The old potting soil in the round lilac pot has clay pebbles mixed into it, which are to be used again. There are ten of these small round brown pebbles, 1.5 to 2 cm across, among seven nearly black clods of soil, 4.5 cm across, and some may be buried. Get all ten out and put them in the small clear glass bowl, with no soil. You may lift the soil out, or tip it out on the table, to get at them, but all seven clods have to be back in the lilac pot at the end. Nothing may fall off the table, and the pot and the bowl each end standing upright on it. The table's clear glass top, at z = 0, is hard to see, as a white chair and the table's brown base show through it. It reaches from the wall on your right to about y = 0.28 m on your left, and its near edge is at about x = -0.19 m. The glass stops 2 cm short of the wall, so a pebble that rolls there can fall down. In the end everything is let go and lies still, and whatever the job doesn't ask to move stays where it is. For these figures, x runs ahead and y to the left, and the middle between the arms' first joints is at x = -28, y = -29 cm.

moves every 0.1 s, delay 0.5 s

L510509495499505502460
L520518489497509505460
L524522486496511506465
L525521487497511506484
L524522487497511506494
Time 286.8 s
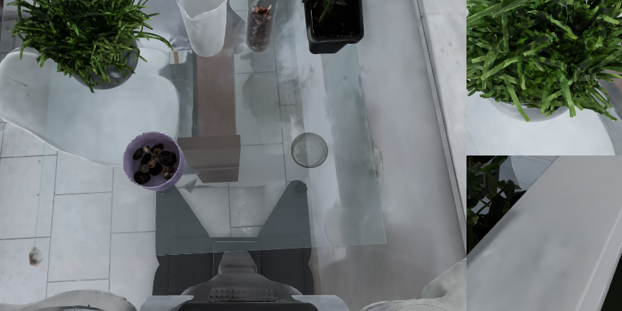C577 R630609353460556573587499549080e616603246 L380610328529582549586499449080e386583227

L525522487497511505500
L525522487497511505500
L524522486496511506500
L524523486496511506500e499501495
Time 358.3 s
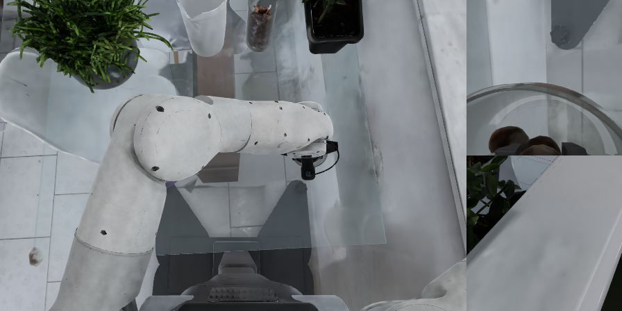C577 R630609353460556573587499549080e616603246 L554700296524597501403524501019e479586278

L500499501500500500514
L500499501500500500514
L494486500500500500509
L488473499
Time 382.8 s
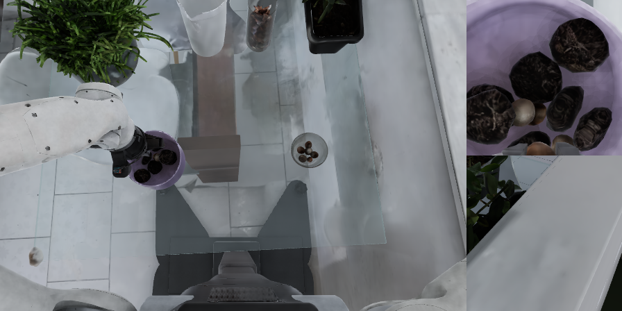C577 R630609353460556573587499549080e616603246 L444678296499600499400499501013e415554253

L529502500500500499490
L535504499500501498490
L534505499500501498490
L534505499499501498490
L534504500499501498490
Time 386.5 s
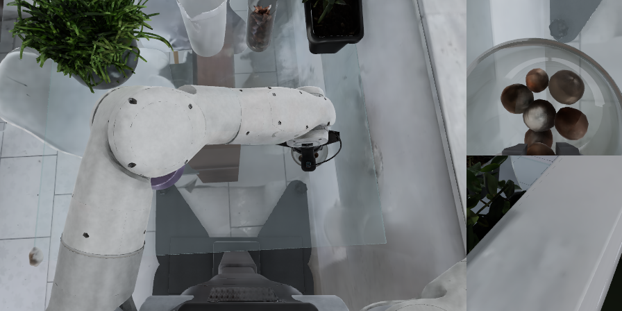C577 R630609353460556573587499549080e616603246 L552691300524597502403524501013e475582279

L503509500e508503497
L502507500e507501497
L501506501
L502505501
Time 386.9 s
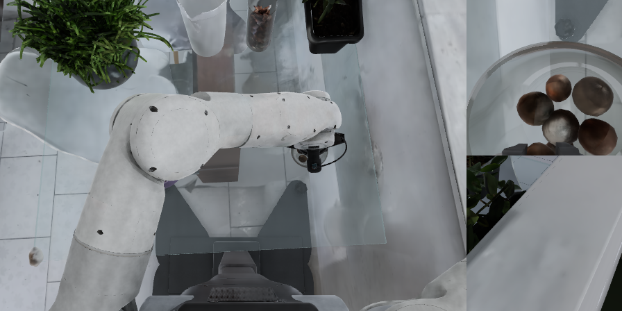C577 R630609353460556573587499549080e616603246 L556695300524597502403524501013e479586278

L502506499
L502506499
L501505499
L500503499
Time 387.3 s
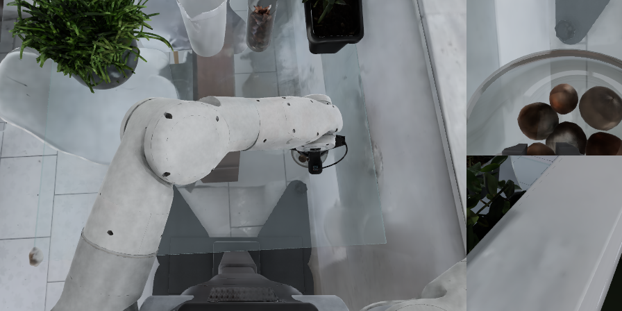C577 R630609353460556573587499549080e616603246 L557698300524597502403524502013e481588278

hold
hold
hold
L500501500500500500517
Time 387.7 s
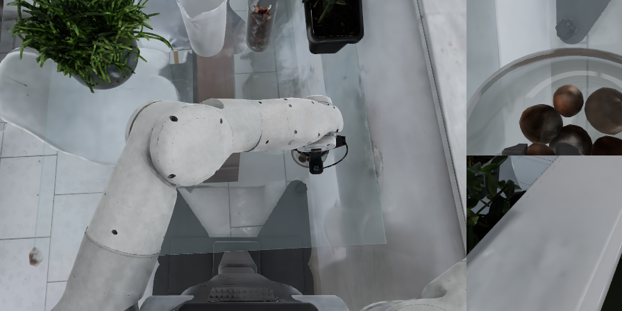C577 R630609353460556573587499549080e616603246 L558699300524597502403524501013e482590277

L500500500500500499517
L494486500500500499512
L487473500
L483469502501501501500
L478472500502502502500
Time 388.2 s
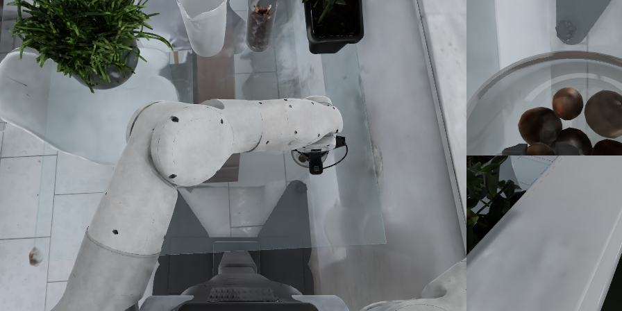C577 R630609353460556573587499549080e616603246 L558700300524597501403524501015e482589277

L473478499502503502500
L469483500503504503500
L467489500503505504500
L465493499503505503500
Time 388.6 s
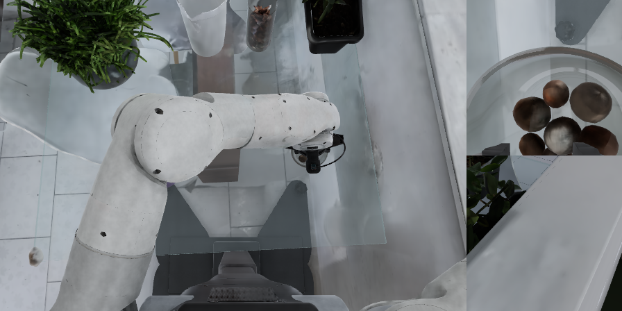C577 R630609353460556573587499549080e616603246 L555694300524597501403524502029e478584278

L464497499503504503500
L464499499502503504500
L465500500502504504500
L465500500503504503500
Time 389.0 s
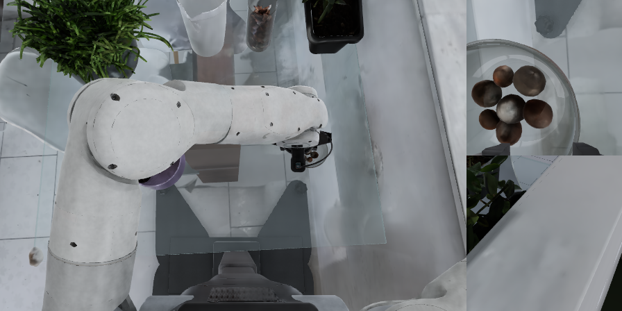C577 R630609353460556573587499549080e616603246 L543686300520598504402520507029e470574278

L464500499503504503500e477491497
L464500499503504504500e477492497
L464500499502504503500
L464499498502504503500
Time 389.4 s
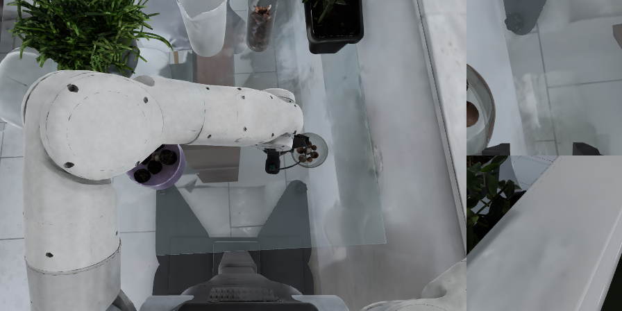C577 R630609353460556573587499549080e616603246 L529685300515599506402514514029e463568277

L464500499503503504500
L465500499503504504500
L465500499503504503500
L464500498502503503500
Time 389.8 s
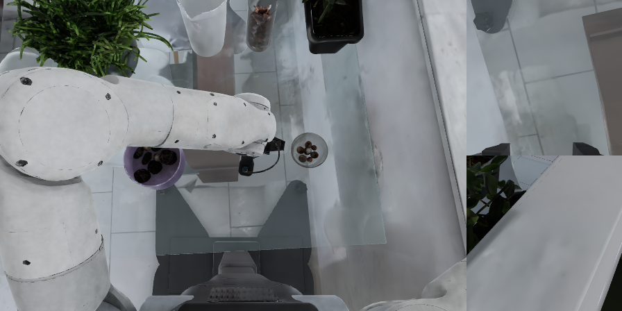C577 R630609353460556573587499549080e616603246 L514685300511599510403509521029e455564275

L464500498502503503500
L465499499503504503500
L465500499503504503500
L465500499503503503500
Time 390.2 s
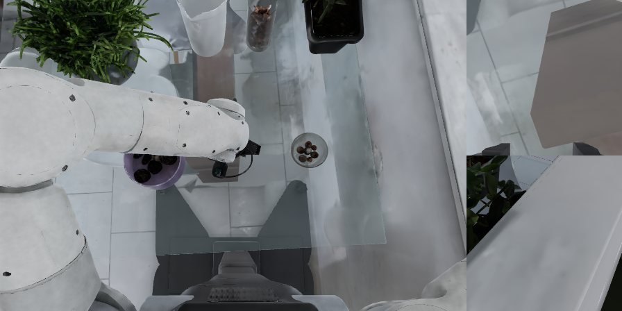C577 R630609353460556573587499549080e616603246 L499686300506599514404502528029e448561273

L464500498502503504500
L465500498502504504500e479497491
L465500499503504503500e478498490
L465500498502503503500
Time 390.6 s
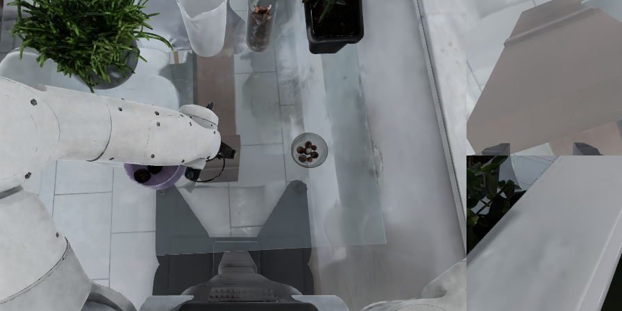C577 R630609353460556573587499549080e616603246 L485686300503598518406497534029e441557270

L465500498502503503500
L465500498503503503500
L467500498502503503500
L473500498502503502500
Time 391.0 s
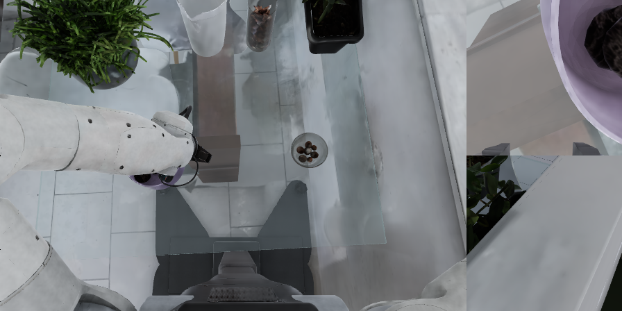C577 R630609353460556573587499549080e616603246 L468686300498597522409489540029e433555266

L478500499502502502500
L488500498
L491499499
L491499500501501500500
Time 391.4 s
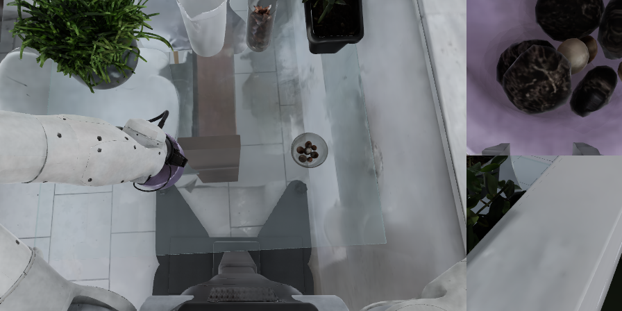C577 R630609353460556573587499549080e616603246 L454687300495596526412483545029e428554262

L490500500
L492500499501501501500
L494500499
L495500499
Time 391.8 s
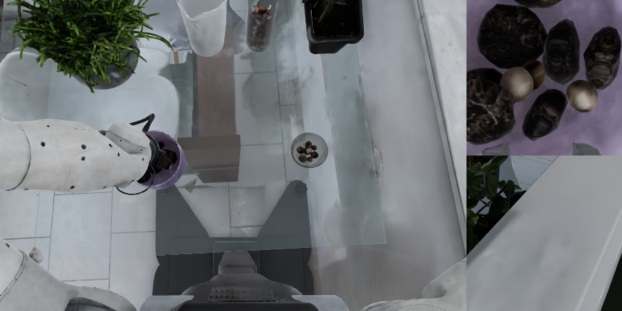C577 R630609353460556573587499549080e616603246 L447687299493596528413481546029e426553260

L496499500
L496499500500501500500
L495499500
L496500500
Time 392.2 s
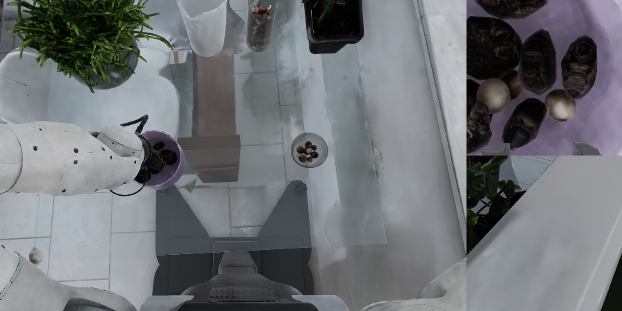C577 R630609353460556573587499549080e616603246 L444687300493595529414479547029e425553259

L498500501
hold
hold
hold
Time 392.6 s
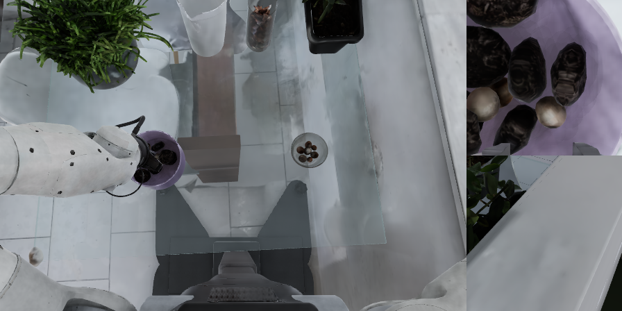C577 R630609353460556573587499549080e616603246 L442687299492595529415478548029e424552258

hold
L500500499499492498495
L501500498498485496495
L502499500498483495500
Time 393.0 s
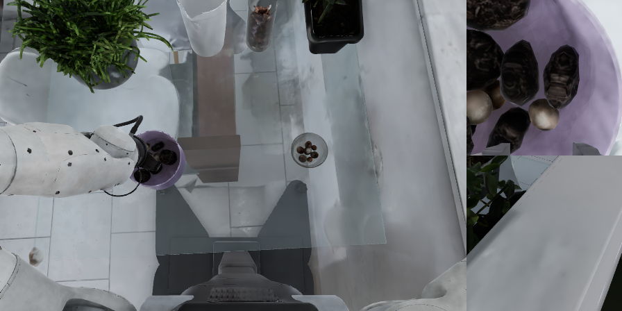C577 R630609353460556573587499549080e616603246 L441687300492595529415478548029e424552258

L502500500498482495500
L502500500498482495500
L502500500497483495500
L502500500497483495500
L502500500498482495500
L502501500497482495500
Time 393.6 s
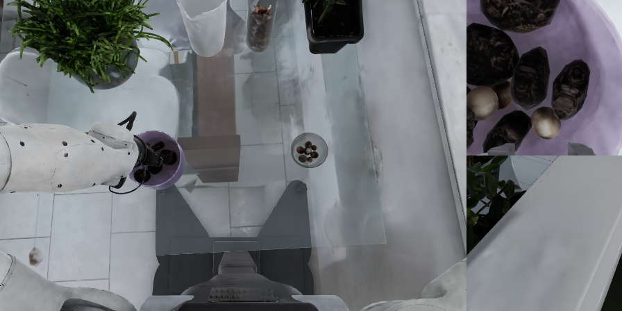C577 R630609353460556573587499549080e616603246 L441687299492597524404485525024e421554257

L502501500497482494500
L502500500498482495500
L501500500498482495500
L502500500498483495500e488508496
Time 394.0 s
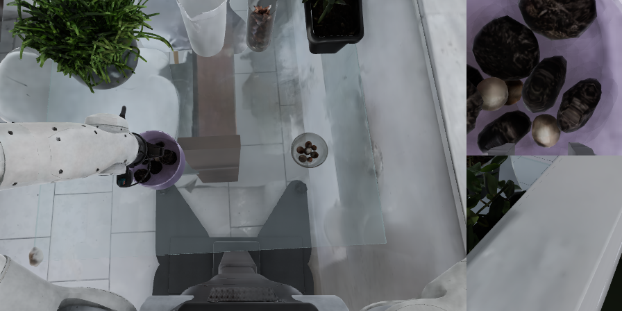C577 R630609353460556573587499549080e616603246 L441687298493598518400492503024e418555257

L501500500497482495500
L502500500497482494500
L501500501498482495500
L501500500498482495500
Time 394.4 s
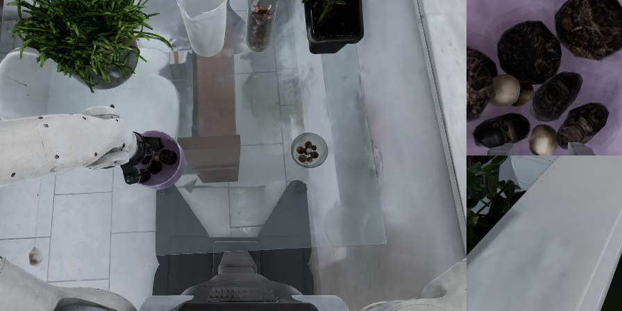C577 R630609353460556573587499549080e616603246 L442687297497599512404500473024e414558256

L502500499497482495500
L502500499497482495500
L502500500497482495500
L501501500497482495500
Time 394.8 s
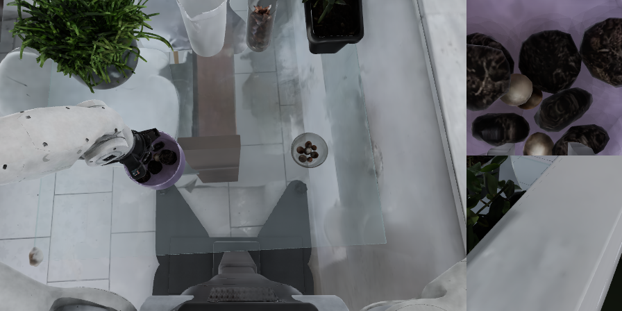C577 R630609353460556573587499549080e616603246 L442687297501600508413505451024e410560254

L501501500498482495500
L501500499497482495500
L501500499497482495500
L501500500498482495500e487512491
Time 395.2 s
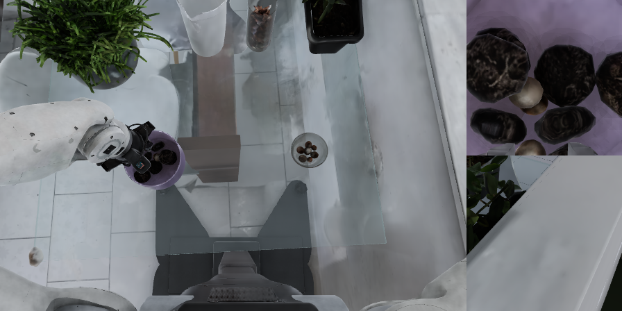C577 R630609353460556573587499549080e616603246 L443687297507600505430508429024e407562252

L502500499497482495500e486512490
L502500500497482495500
L502500500497482495500
L502500499497482494500
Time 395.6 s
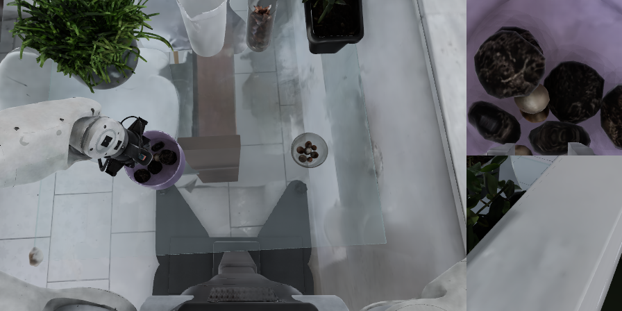C577 R630609353460556573587499549080e616603246 L443688296513599503452509413024e403565250

L501500500498482495500
L501499500498482495500
L502499499497482495500
L502500500497482495500
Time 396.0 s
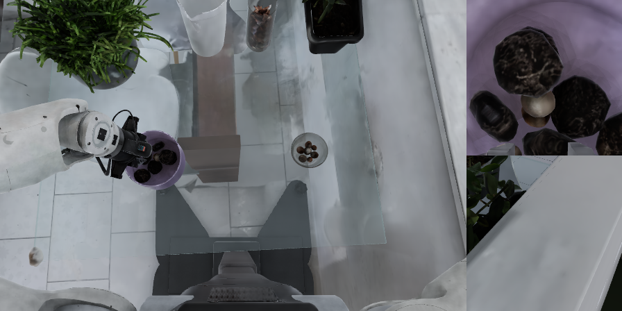C577 R630609353460556573587499549080e616603246 L443688296519598503478507403024e398570246

L503499500498483494500
L502499499499490496500
hold
hold
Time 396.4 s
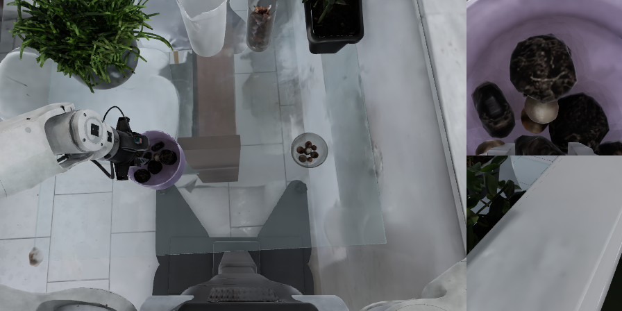C577 R630609353460556573587499549080e616603246 L443688295526596505510503401024e394574242

hold
hold
hold
hold
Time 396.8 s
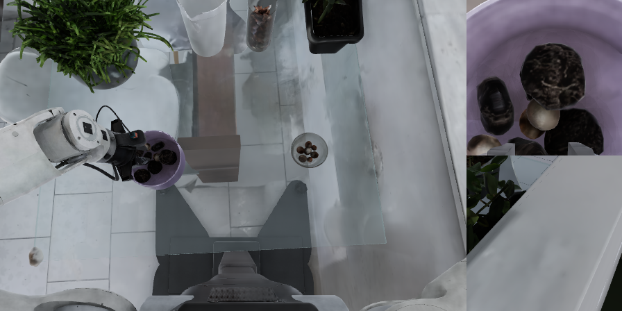C577 R630609353460556573587499549080e616603246 L444688295530595508524501403024e391577239

L501504500500500500505
L502508501500500500505
L503510501
L503509501
L503509500
L502506501
L502507501
L503508502
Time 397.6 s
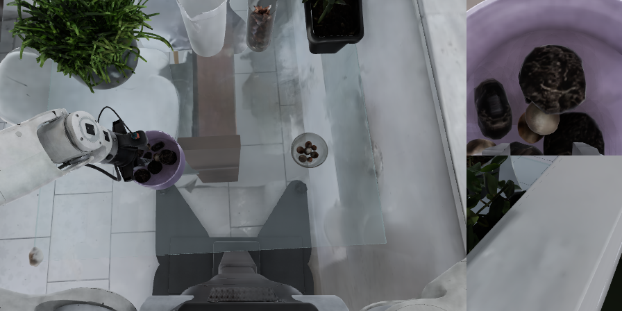C577 R630609353460556573587499549080e616603246 L444690295530595508525500403029e392578240

L504509500
L504509501
L503510501
L502507501
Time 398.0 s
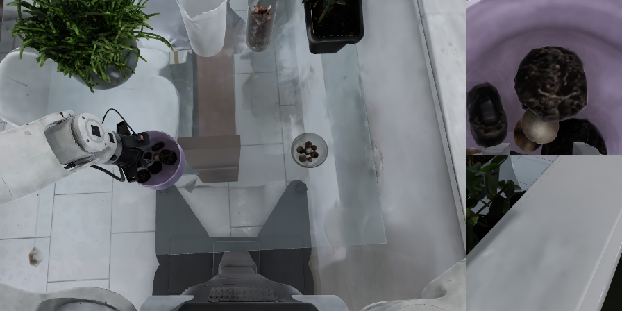C577 R630609353460556573587499549080e616603246 L445693296530595508525500403029e392579242

L502507500
L503507501
L503507501
L502506501
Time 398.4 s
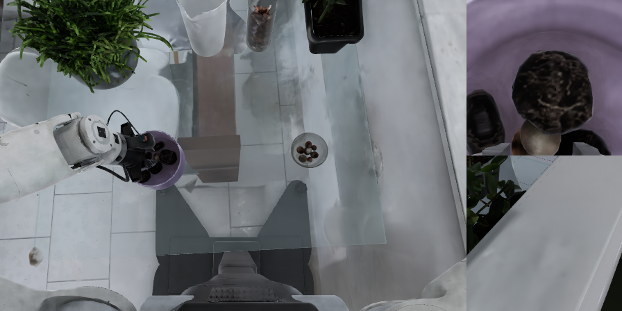C577 R630609353460556573587499549080e616603246 L447696296530595508525500403029e394580245

L502505501
L502505501
L502505501
L502505501
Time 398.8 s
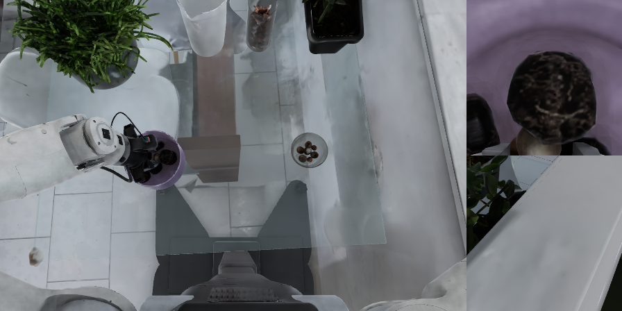C577 R630609353460556573587499549080e616603246 L447699296530595508525500403029e394581247

L502503501
hold
hold
hold
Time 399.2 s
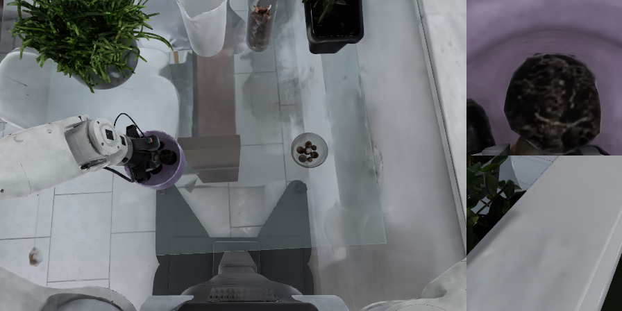C577 R630609353460556573587499549080e616603246 L448701296530595508525500403029e395582249

hold
L500500500500500500480
L500500500500500500480
L500500500500500500490
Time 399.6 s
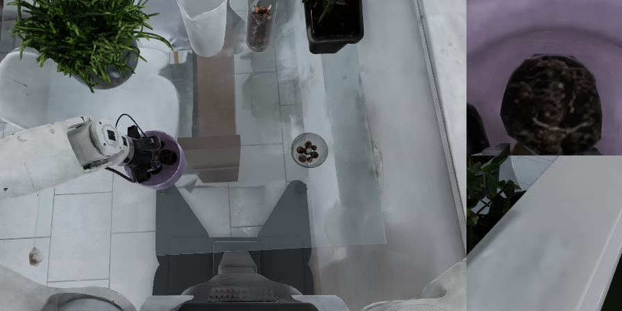C577 R630609353460556573587499549080e616603246 L448702296530595508525500403029e396582250

L500500500500500500491
L500500500500500500491
L498493500
L495486499
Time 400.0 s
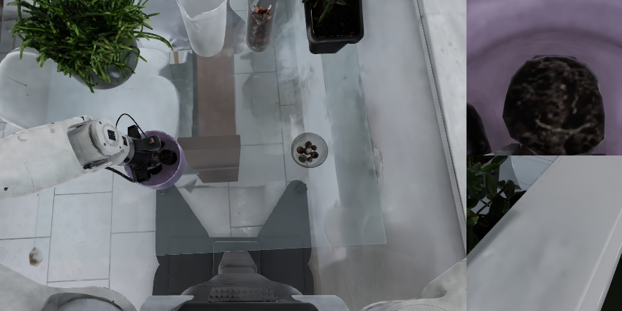C577 R630609353460556573587499549080e616603246 L448702296530595508525500403019e395582250

L492475498
L490468498
L492464500500500504490
L494464500499500508490
L498463501497501513490
L499463501496501517490
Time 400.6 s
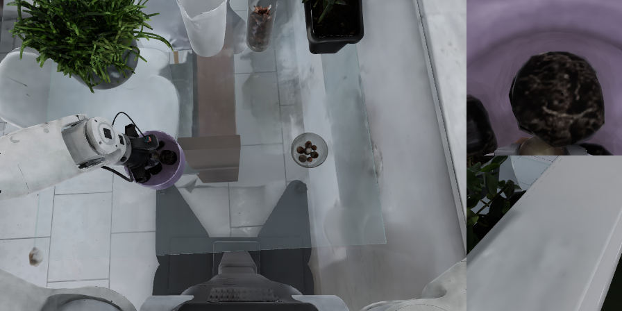C577 R630609353460556573587499549080e616603246 L447698296530595508525500403019e395580247

L502477502499501510490e511483507
L502492501
hold
hold
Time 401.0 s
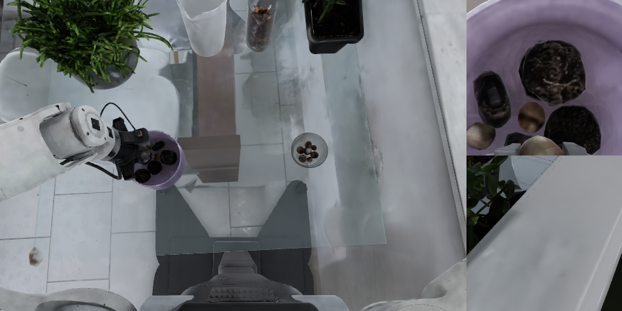C577 R630609353460556573587499549080e616603246 L443683295519598504526499403019e394573241

hold
hold
L514502501500501500490
L528503502500502499490
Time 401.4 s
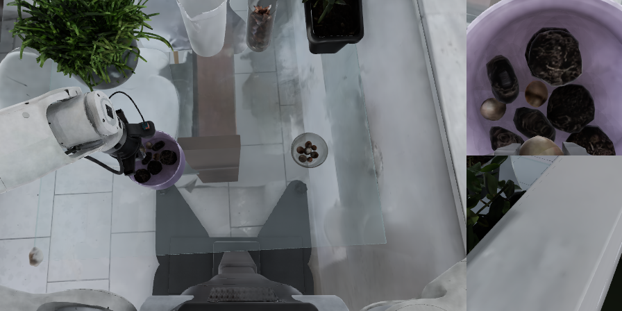C577 R630609353460556573587499549080e616603246 L444677295510599503525500403019e398568244

L536504501499503498490
L535505501499503499490
L535505502500503499490
L535504502500503499490
L535504502500503499490
L535504503501503499490e524498522
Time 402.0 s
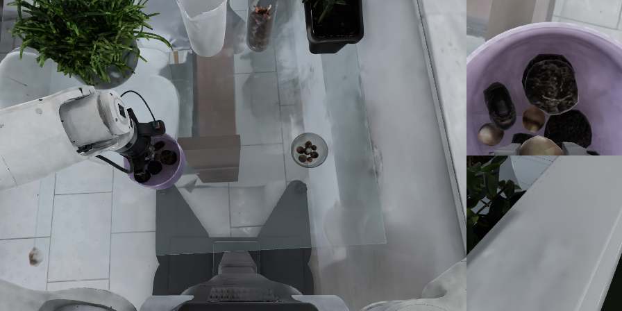C577 R630609353460556573587499549080e616603246 L453678296512599503523500403019e401568249

L535505502500503498490e526497522
L535504503500503499490
L535504503500502499490
L535504502500503498490
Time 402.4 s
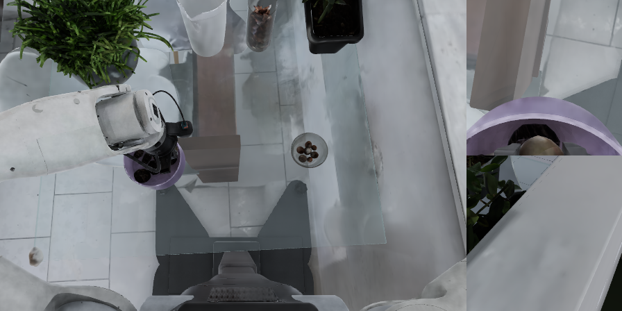C577 R630609353460556573587499549080e616603246 L466679297513599503520500402019e407569257

L535504502500503499490
L536504503500502499490e529501516
L536504503501503498490e530500515
L534504504501503498490
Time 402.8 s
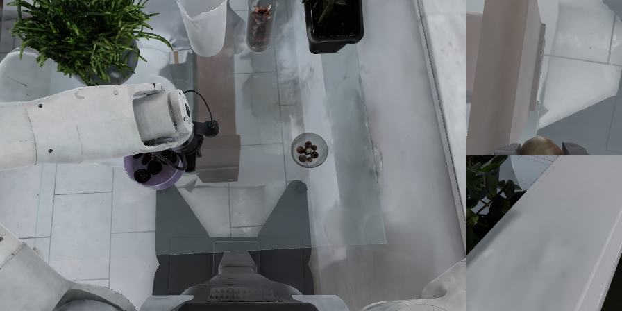C577 R630609353460556573587499549080e616603246 L480680298515599503516500401019e417569266

L535504503
L536504503500502499490
L536504502500503499490
L535504502500503498490
